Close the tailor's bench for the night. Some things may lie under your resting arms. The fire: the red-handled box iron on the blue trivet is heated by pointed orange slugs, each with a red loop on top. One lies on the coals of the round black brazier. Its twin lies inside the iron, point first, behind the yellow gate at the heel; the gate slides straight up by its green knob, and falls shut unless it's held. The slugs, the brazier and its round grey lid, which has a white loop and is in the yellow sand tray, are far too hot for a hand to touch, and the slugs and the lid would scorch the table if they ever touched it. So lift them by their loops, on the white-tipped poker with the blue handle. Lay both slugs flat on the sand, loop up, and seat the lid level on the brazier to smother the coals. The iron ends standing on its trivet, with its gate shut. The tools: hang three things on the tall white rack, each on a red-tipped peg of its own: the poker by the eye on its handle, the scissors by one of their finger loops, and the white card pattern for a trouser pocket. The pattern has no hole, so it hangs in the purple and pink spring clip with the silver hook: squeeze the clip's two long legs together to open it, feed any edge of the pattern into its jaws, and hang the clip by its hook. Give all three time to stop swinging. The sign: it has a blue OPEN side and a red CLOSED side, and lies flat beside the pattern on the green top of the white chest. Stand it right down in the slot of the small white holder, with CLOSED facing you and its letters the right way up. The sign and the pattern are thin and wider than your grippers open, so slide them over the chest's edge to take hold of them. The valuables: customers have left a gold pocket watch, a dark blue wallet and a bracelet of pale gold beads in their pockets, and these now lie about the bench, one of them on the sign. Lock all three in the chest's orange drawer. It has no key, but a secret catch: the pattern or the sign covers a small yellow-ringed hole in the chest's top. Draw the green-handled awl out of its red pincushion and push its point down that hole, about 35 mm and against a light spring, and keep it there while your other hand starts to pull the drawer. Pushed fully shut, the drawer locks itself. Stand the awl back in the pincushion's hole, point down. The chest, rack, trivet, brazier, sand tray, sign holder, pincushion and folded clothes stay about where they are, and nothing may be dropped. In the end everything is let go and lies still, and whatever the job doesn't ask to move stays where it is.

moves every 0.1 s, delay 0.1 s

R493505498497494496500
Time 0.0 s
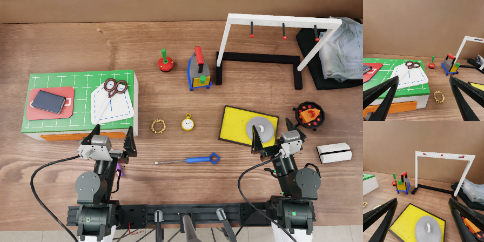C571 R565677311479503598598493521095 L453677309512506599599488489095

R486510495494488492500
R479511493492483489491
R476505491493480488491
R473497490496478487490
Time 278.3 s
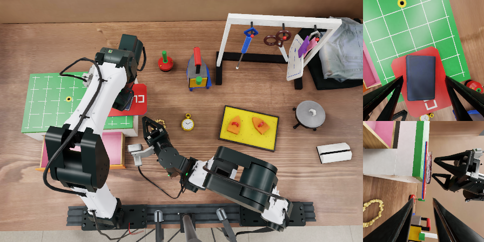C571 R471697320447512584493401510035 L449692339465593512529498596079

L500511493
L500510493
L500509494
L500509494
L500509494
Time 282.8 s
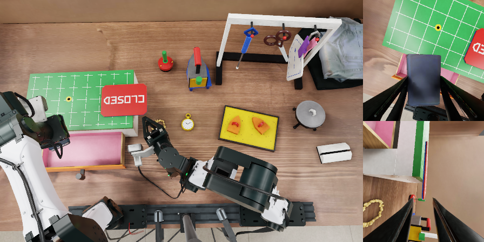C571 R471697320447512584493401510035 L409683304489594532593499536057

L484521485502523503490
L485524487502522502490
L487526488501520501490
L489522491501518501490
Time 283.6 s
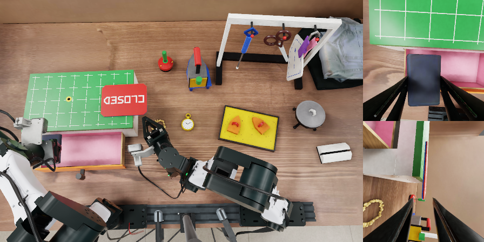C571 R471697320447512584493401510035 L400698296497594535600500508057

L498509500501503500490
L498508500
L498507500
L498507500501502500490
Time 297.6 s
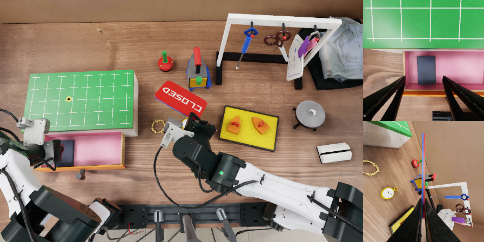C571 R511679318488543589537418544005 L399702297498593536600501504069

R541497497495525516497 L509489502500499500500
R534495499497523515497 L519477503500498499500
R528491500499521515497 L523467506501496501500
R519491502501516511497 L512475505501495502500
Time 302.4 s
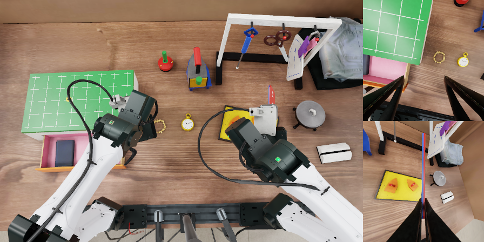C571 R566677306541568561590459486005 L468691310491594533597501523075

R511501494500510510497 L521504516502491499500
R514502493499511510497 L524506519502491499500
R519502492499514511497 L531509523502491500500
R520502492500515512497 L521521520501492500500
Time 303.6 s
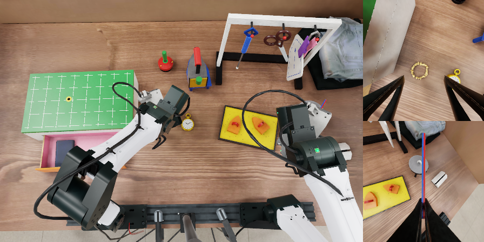C571 R590677300551578536577477441005 L483710324489593535593498536075

R526505492501520512497 L491509495497500502500
R526506493501520512497 L491508495497500502500
R526506494502520512497 L491508495497500502500
R525505495503520511497 L493507496
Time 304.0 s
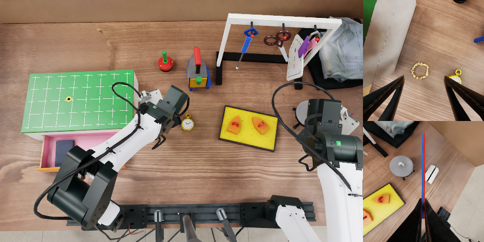C571 R603678295552583522560483422005 L482710323488593534593498537075

R525505496504520511497 L496505497
R526505497505520510497 L498503498
R527505498505521510497 L499502499
R527506500506521509497
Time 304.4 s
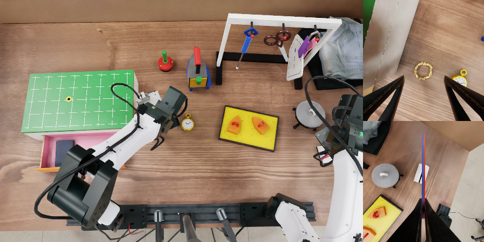C571 R614679291549587508539487409005 L481712323487594533593500536075

R527508500506521508497
R516506503505514506497
R506512509505508505497
R499517514506504503497
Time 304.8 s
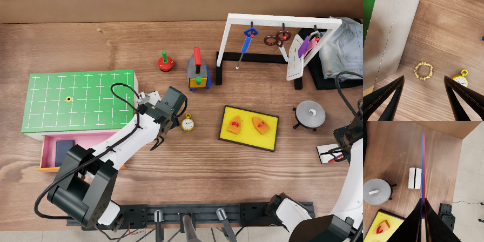C571 R622681289545589499520489403005 L480712323487594533593500536075

R498521513505503503497
R495525508502502504497
R492524503500501505497
R491522503500500505497
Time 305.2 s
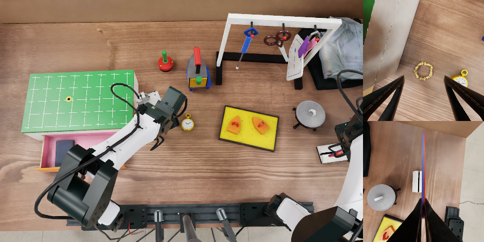C571 R625684293546589501515493401005 L480712323487594533593500536075

R491520504500499505497
R491521505500499505497
R490522505500498505497
R489521505500498504497
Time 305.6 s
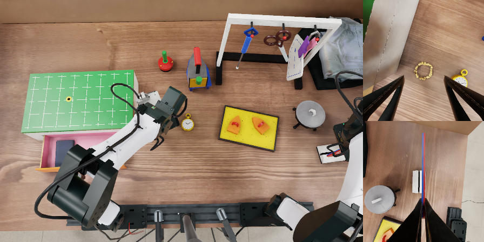C571 R625686293546589501514493401005 L481712323487594533593500536075

R489521505500498504497
R489518504500498504497
R490516502499498504497
R490514501500498504497
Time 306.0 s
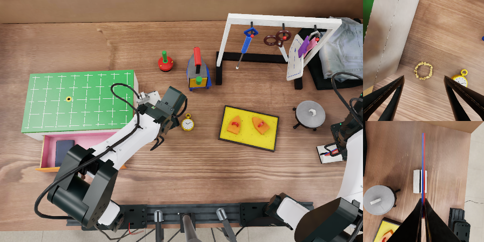C571 R625689295546589501514494401005 L481712323487594533593500536075

R490513501500498504497
R490513501500498504497
R491512501500498504497
R492509502500499503497
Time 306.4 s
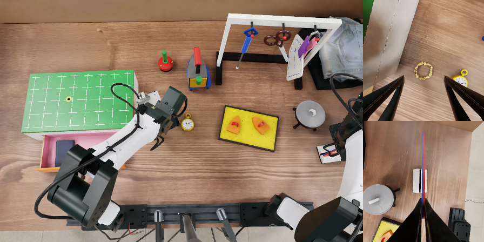C571 R624690294545589501515493401005 L481712323487594533593500536075

R495506502
R497503501
R499502500
hold
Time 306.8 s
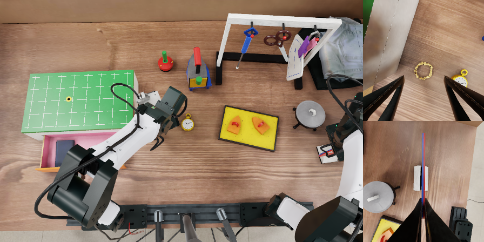C571 R622692295543590501516494401005 L481712323487594533593500536075

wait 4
R501503501
R501505502499500501497
R502507502
R502508502498500501497
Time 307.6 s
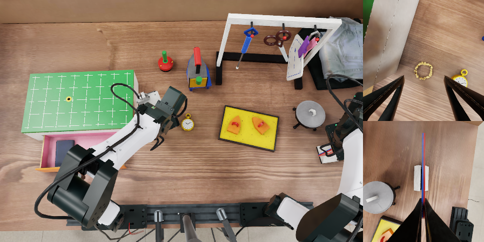C571 R623693295542591501516493401005 L481712323487594533593500536075

R501505502
R500503500
R500503499
R500503499
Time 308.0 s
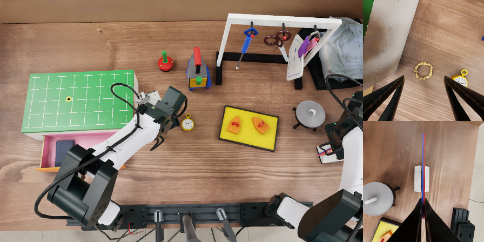C571 R623694296543590500516493402005 L481712323487594533593500536075

R500503499
R500503499
R499503499
R499503499
R500502500
R500502501
R501502502500500501497
R501501503501500501497
R501501503
R501500504502500501497
R501500504
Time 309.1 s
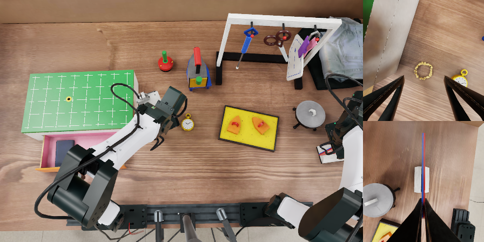C571 R624694296543590500516492402005 L481712323487594533593500536075

R500500503
R500500503
R500500503
R499500503
R499499503
R501496501
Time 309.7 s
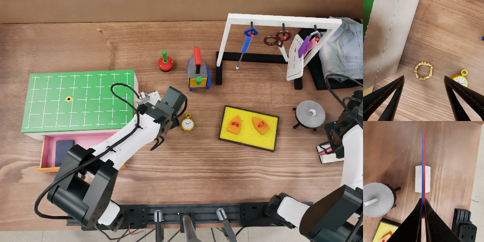C571 R623695297542591500516493402005 L481712323487594533593500536075

R501496501
R501496501
R501496501
R501496501
R501496501
R501496501
R501496501
R502497501
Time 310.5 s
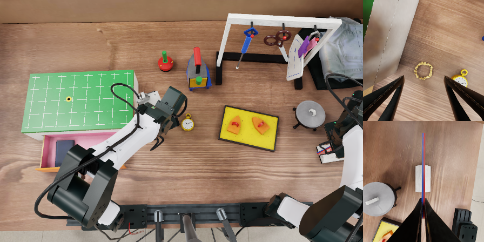C571 R623695297542591501516494402005 L481712323487594533593500536075

R502498500
R501498501
R501498501
R502498500
R502498500
R501498500
R501498500
R501498500
R501499500
hold
R501501501
R502504501499500500497
R502506501498500500497
R501508501497500501497
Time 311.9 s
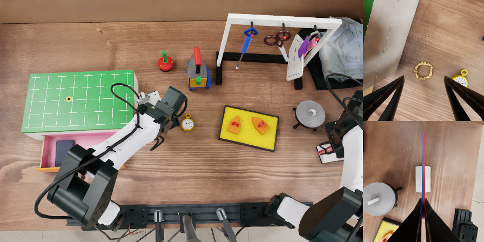C571 R623695298542591502516495401005 L481712323487594533593500536075

R500511500496500502497
R500513500496500502497
R500511500496500502497
R500509499497500502497
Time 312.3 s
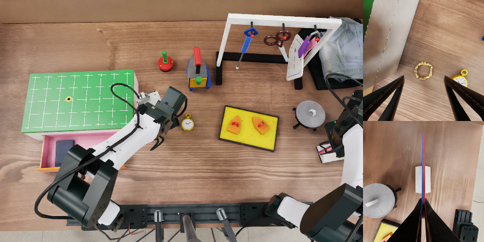C571 R624696298542591501516493402005 L481712323487594533593500536075

R499508499497500502497
R499507499497499502497
R499507499498499502497
R499507499498499502497
